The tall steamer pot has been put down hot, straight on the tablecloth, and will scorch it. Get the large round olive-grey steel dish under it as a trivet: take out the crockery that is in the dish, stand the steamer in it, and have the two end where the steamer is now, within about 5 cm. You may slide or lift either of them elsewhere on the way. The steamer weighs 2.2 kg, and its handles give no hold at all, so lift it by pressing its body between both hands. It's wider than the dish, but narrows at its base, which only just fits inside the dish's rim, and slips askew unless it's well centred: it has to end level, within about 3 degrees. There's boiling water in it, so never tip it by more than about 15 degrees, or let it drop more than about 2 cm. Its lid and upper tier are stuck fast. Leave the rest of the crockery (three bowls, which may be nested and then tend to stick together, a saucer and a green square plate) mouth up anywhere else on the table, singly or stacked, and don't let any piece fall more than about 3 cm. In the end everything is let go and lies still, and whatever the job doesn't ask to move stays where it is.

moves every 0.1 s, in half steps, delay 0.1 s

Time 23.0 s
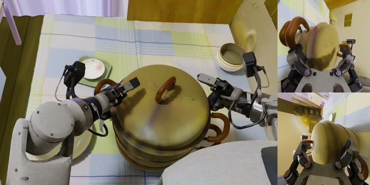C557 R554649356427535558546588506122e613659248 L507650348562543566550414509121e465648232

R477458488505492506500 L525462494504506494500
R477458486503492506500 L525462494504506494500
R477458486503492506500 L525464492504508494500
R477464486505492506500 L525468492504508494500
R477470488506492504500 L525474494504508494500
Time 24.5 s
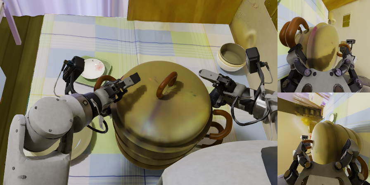C557 R554645356427535559546588506122e613659250 L507646348562543566550414509121e464648233

R477476486503492506500 L525482492504508494500
R477476486503492506500 L525482492503508494500
R477476486503492506500 L525484492503506494500
R477476486503492506500 L525482492503506494500
R477476486503492506500 L525482492503508494500
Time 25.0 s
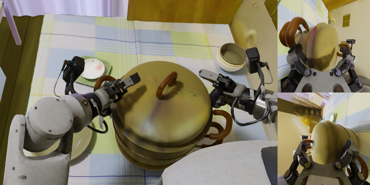C557 R554645356427535558546588506122e613659250 L507646348562543566550414509121e464648233

R477474488503492506500 L525482492504508494500
R477474488503492506500 L525482492504508494500
R477476486503492506500 L525482492503508494500
R477478486503492506500 L525484492503506494500
R477476486503492506500 L525482492503506494500
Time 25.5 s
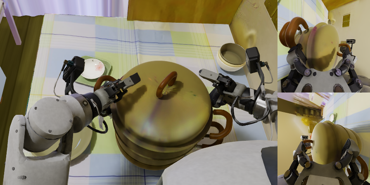C557 R554645356427535558546588506122e613659250 L507646348562542566550414508121e464648233

R479478492503492506500 L526484498503506494500
R480478498503494506500 L526484504504506496500
R481478510503494506500 L529484517504508496500
R482476521505492506500 L532484527503508494500
R485476533505492506500 L533482537503508494500
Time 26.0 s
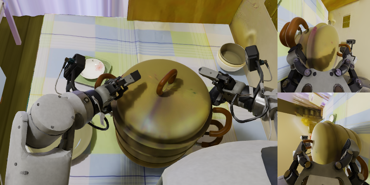C557 R554645360427535559547588506122e613659254 L507646352561543566550414509121e464649238

R485474539503492506500 L534482543504508496500
R484474543503492506500 L536482549504508496500
R484474543503492506500 L538482549503508494500
R484474543505492506500 L538482549503506494500
R484472545505492506500 L538482549504506494500
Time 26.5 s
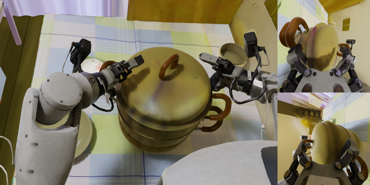C557 R557646373427535559547588506122e613659266 L510646365561543566550414509121e464650251

R484474543503492506500 L538482547504508494500
R484472543503490506500 L540480548504510494500
R482472543505490506500 L540480548504508494500
R482472545505492506500 L540478550504508494500
R482472545503492506500 L540480550504508496500
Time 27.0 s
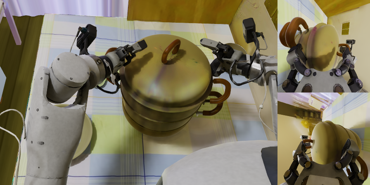C557 R559646387427535559547588506122e613657278 L512647379561542566550414509121e466650264

R482470545503492506500 L542478550504508496500
R482470545505492506500 L542476548504508494500e527492557
R480470544505492506500 L542476548504508494500e529490557
R480470544505492508500 L544476548503508494500
R480470546505492508500 L546476550504510494500
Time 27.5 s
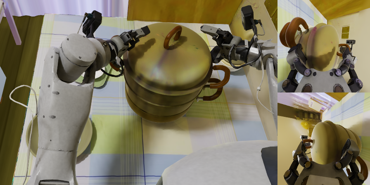C557 R561646400427535559547588506122e613652290 L514647393561543567550414509121e469647277

R480470546503492506500 L546474550504510494500
R478468546503492506500 L546474548504508494500
R476466542505492506500 L546474544504508494500
R475466536505492506500 L545474540504508494500
R474470524505492508500 L544476528504508494500
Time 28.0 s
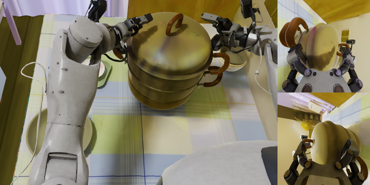C557 R563647413427535559547588506122e613647299 L517648405562543566550414509121e472643287

R471474512505492508500 L541480516504508494500
R468478501503492508500 L540484503504508494500
R466478495505492506500 L538484499504510494500
R467476491509492507500 L539482495510510495500
R467476487513492509500 L537482491512508495500
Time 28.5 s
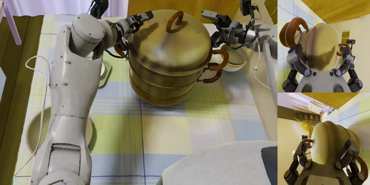C557 R564648416427534559547588507122e613645302 L517649408562542567551414507121e473642290

R473486486507494507500 L531488491506506495500
R479490490502494504500 L523494492502504496500
R492492497502496502500 L508496497502502498500
R502492500502498502500e494500501 L498498498500502500500
R508494503502500500500e494500501 L492500499500500500500
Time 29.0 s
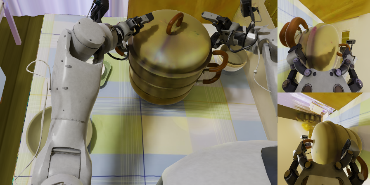C557 R564649416426532559546588510122e613646301 L518650408562540567550414505121e473642289

R521482508498502500500 L476488500496500500500
R533470511494502499500 L462474499492500499500
R525474510 L470476503
R511486507 L490488503
R500496500
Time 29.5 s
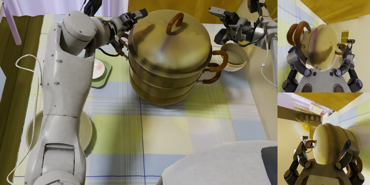C557 R569645417427534559546588507122e614644303 L513647407562542566550414508121e470641290

R500496500
R500496500
R500494500
R500496500
R500496502
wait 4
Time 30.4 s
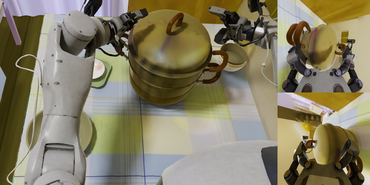C557 R569645417427533559546588507122e614644303 L513647407562542566550414508121e470641290

L488494499500500500494
L478488496500500500494
L453484488500498502481
L437484481500498502483
L447492485500498502489
L454510474500498504488
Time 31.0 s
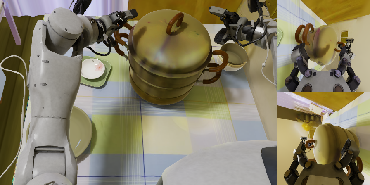C557 R569645417427533559546588507122e614644303 L503644404561543566551414509103e465641287

L453524460497498506489
L444532455496498506492
L464520471
L464524471500498504491
L461530461497498506492
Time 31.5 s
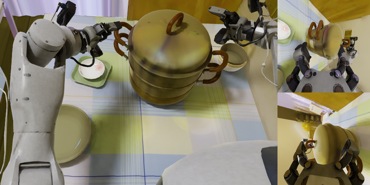C557 R569645417427533559546588507122e614644303 L494649395560546565554417510091e459642279

L450540452495496508494
L469524469
L469526467498500504491
L461530459497500506491
L448540453495496508494
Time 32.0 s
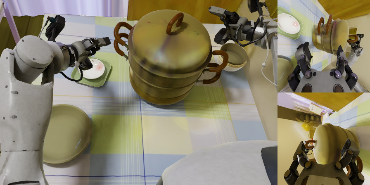C557 R569645417427533559546588507122e614644303 L484657385556551565558420513081e456644269

L467528467
L467526467498498504491
L461530459497500506491
L452538452495498508494
L469526469
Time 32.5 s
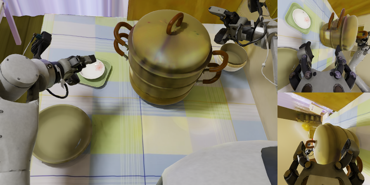C557 R569645417427533559546588507122e614644303 L475665376553556564562423516074e452644259

L467526467498498504491
L459530458498500504491
L450538452496498506494
L467526469497498506500
L469526467497498506491
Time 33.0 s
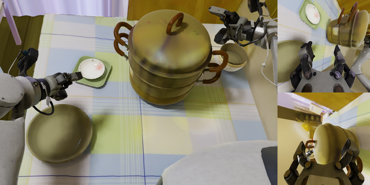C557 R569645417427533559546588507122e614644303 L466672366551559563565426518067e450644250

L459530460497498506491
L450538452496496506494
L465526467
L465528467498498504491
L457532460497498506491
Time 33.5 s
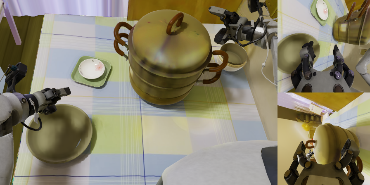C557 R569645417427533559546588507122e614644303 L458678358548562562568429519058e449642242

L450540452495496508494
L467526467497498506500
L465528467496498506491
L457532460497498506491
L448540451496496506494
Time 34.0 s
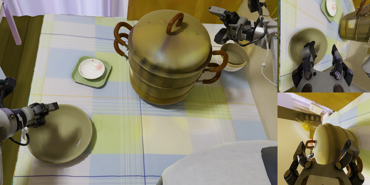C557 R569645417427533559546588507122e614644303 L449686348544566561571433521048e448641236

L465528467496496504500
L465526467497498506491
L457532458497498506491
L452538452496496506494
L465526467497498506500
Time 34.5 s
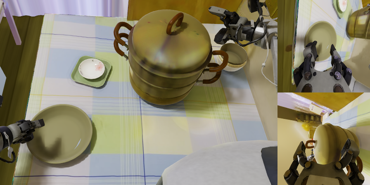C557 R569645417427533559546588507122e614644303 L440693338540569560573436524040e448639230

L470522473498498504493
L472520474498498504493
L472520474498498504495
L478516480
L481512484498498502500
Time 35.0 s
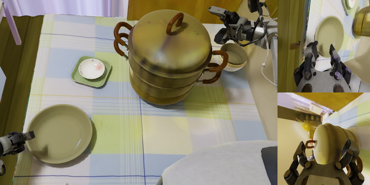C557 R569645417427533559546588507122e614644303 L434698332538571559575439525036e448637228

L485510487
L489506491
L489506493
L487506493500500504500
L487508491
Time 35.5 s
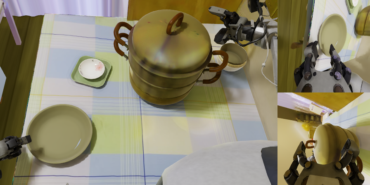C557 R569645417427533559546588507122e614644303 L432700330537572559576440526036e448637227

L489508489
L489506491
L492504495
L494502497
L496500500
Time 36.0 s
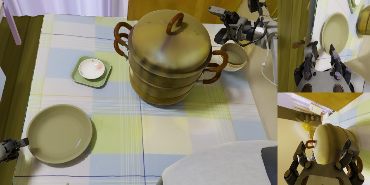C557 R569645417427533559546588507122e614644303 L431700329537572559576440526036e448637227

L496500500
L496500500
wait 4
L503510506
L507518513
L516528523
L520532528
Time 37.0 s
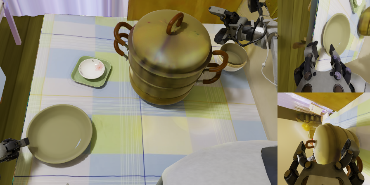C557 R569645417427533559546588507122e614644303 L431704331536573559576441526036e448638228

L520528526
L515516517
L513514513
L511514513
L511512513
